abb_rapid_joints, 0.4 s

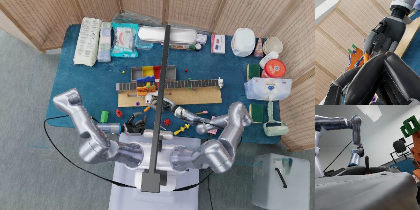R joints 50 -98 3 -90 -78 41 70, 278 60 130, -22 91 36, 81 37 -45, 5, tips -9 104 108, -23 119 131, -28 81 85, -45 82 78, -63 85 73. L joints -49 -84 33 -100 103 62 171, 226 95 108, 89 -46 9, -25 -64 -73, 25, tips -5 92 119, 14 120 146, 16 84 79, 34 89 74, 51 87 66. Camera -70 -10 1304, 29 3 -96, 9 -100 0
T_ROB_R: MoveAbsJ [49.6,-98.2,3.3,-90.0,-78.3,41.5,70.1], vmax, fine, tool0;
T_ROB_R: g_MoveTo 5.2;
T_ROB_R: Set_thumb [-8.5,103.6,108.5];
T_ROB_R: Set_index [-23.0,119.3,131.5];
T_ROB_R: Set_middle [-28.1,81.5,85.1];
T_ROB_R: Set_ring [-45.1,82.5,77.7];
T_ROB_R: Set_little [-63.1,85.3,72.6];
T_ROB_L: MoveAbsJ [-48.7,-83.8,32.8,-99.6,103.2,61.9,171.5], vmax, fine, tool0;
T_ROB_L: g_MoveTo 25.1;
T_ROB_L: Set_thumb [-4.7,92.5,119.3];
T_ROB_L: Set_index [14.3,119.8,146.2];
T_ROB_L: Set_middle [16.3,83.9,79.2];
T_ROB_L: Set_ring [34.1,89.5,73.7];
T_ROB_L: Set_little [51.4,87.5,66.3];

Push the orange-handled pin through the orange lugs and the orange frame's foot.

T_ROB_R: g_MoveTo 0.0;
T_ROB_R: Set_thumb [-8.6,103.6,108.7];
T_ROB_L: MoveAbsJ [-50.5,-83.7,31.7,-99.2,102.2,60.8,171.6], vmax, fine, tool0;
T_ROB_L: g_MoveTo 30.3;
T_ROB_L: Set_thumb [-4.8,92.7,118.8];
T_ROB_L: Set_index [14.4,119.1,146.0];
